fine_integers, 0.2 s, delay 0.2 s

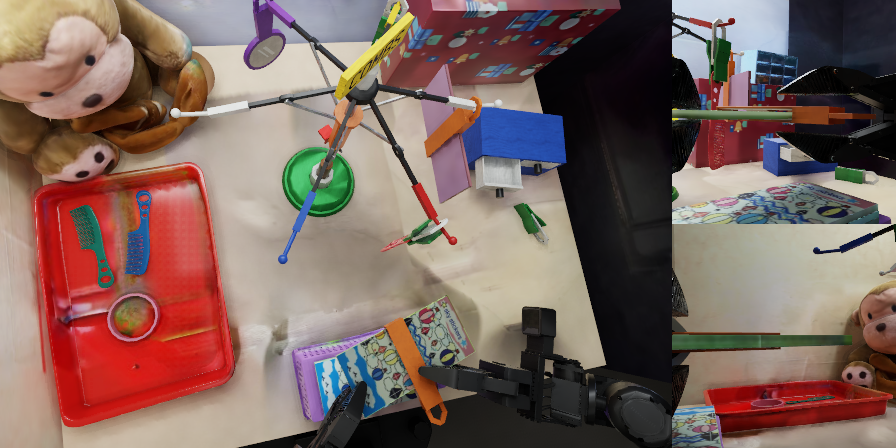R 180 -65 165, 33 94 2, 0 2 -100, 34. L 170 33 163, 73 -69 0, 0 0 -100, 6. Camera 325 142 731, 16 -19 -97, -15 -97 17
17984,-6466,16522,-15383,2690,-2636,3430,17036,3252,16325,-7536,17457,-17375,560

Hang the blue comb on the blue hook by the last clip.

16102,-8579,16419,-15380,2695,-2652,3559,17126,3336,16325,-7541,17438,-17358,0
